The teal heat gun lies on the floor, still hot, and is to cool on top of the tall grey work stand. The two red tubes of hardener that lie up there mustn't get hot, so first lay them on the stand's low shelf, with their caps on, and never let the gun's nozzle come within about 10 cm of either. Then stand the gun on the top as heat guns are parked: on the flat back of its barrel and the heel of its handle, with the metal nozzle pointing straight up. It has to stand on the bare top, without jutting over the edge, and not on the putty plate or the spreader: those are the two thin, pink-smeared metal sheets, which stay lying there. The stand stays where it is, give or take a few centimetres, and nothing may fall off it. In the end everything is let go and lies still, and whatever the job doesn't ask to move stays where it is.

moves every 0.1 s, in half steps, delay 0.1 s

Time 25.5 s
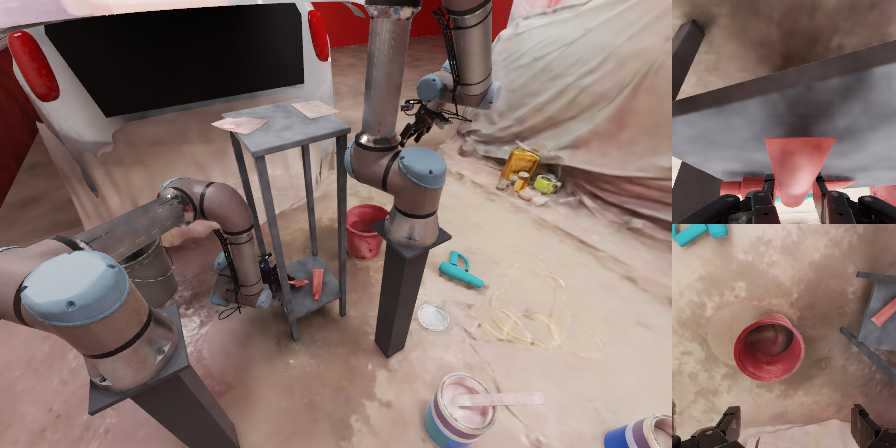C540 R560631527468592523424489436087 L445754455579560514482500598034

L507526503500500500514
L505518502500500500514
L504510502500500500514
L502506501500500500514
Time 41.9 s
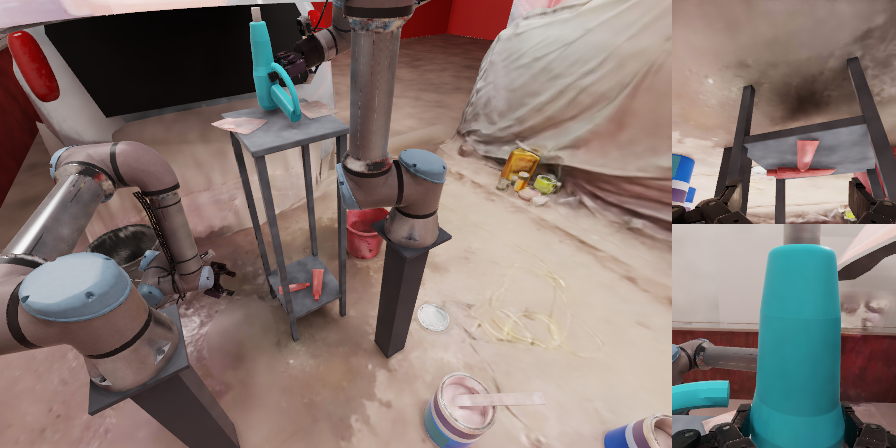C540 R440554479417527452449498586072 L393731436579560515482500598088

R500510500
R500510500
R500510500
R500510500
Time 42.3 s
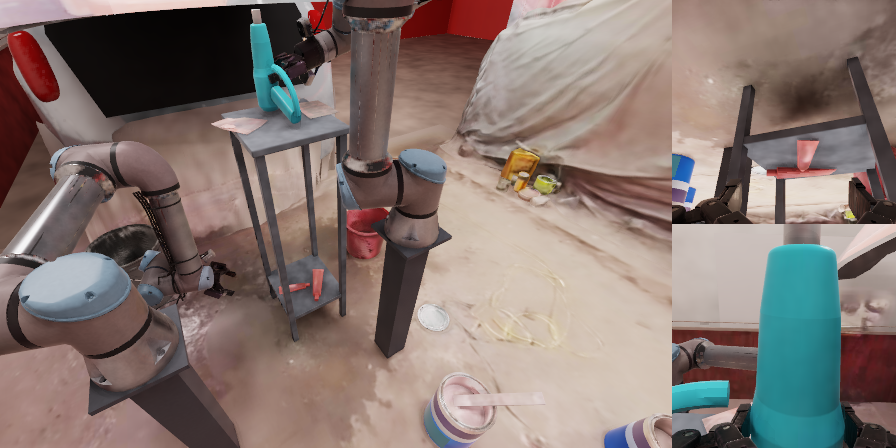C540 R440555479417527452449498586072 L393731436579560515482500598088

R499510502
R499510502
R499508502
R500510500
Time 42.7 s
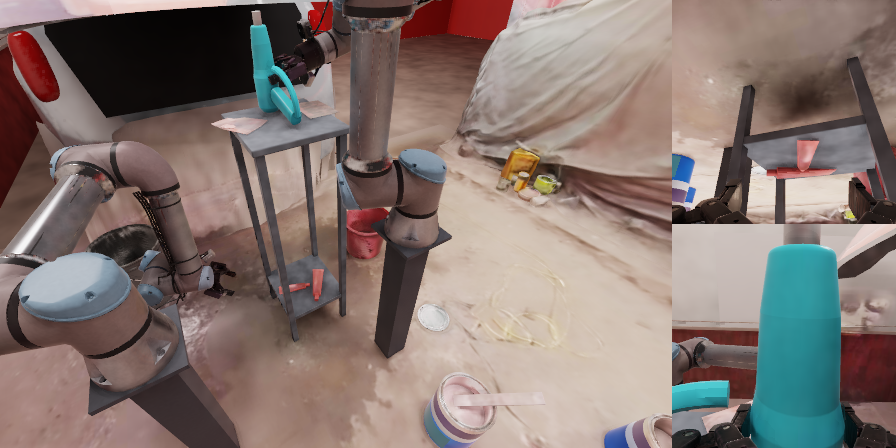C540 R440555479417527452449498586072 L393731436579560515482500598088

R500510500
R500510500
R500510500
R500508500
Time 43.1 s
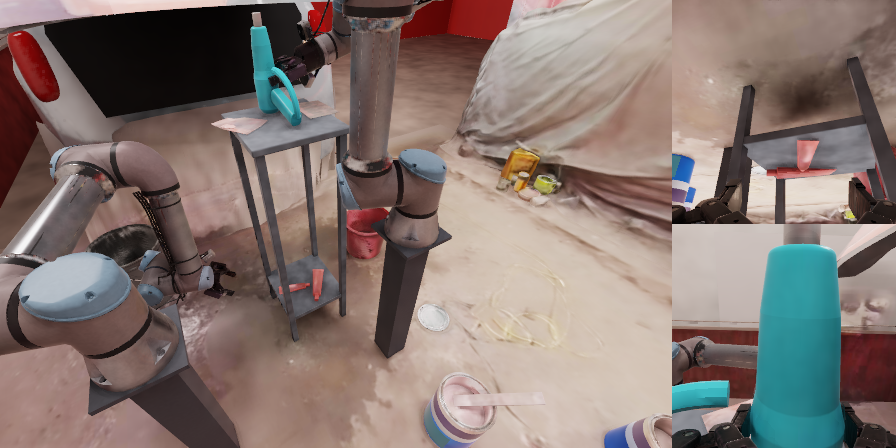C540 R440556479417527452449498586072 L393731436579560515482500598088

R500508500
R500508500
R500510500
R500510500
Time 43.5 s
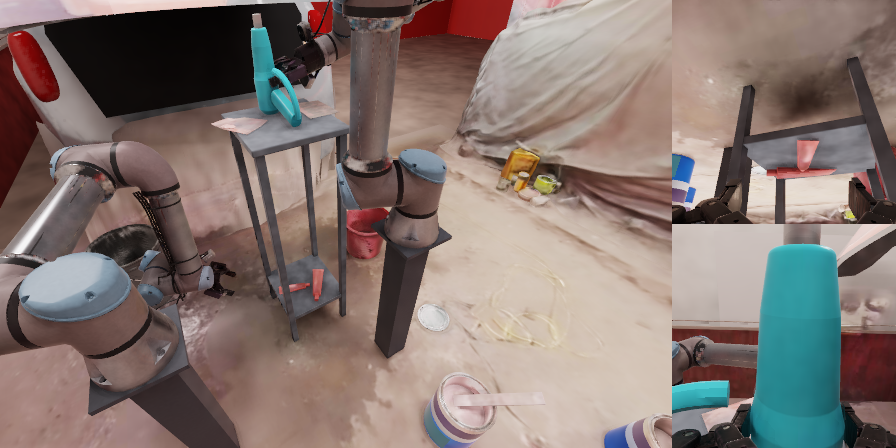C540 R440557479417527452449498586072 L393731436579560515482500598088

R500500500
hold
R500498500
R501496498
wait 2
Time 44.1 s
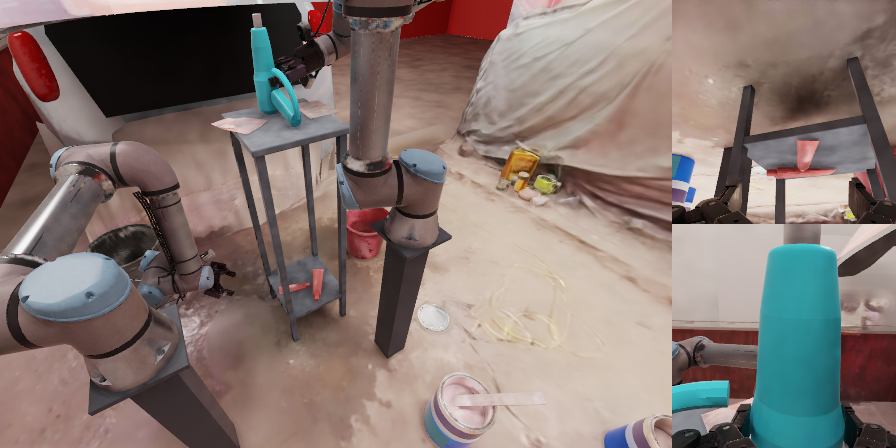C540 R440557479417526452449498586072 L393731436579560515482500598088

hold
hold
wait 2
R504500502500500500516
R505500504500500500516
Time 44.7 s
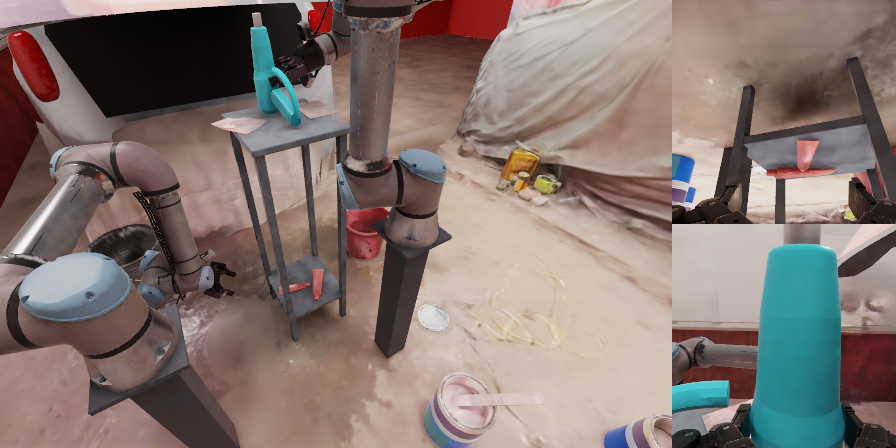C540 R440556479417526451449498586072 L393731436579560515482500598088

R518494513500500500516
R532490521500500500516
R561482539500502500516
R588474553
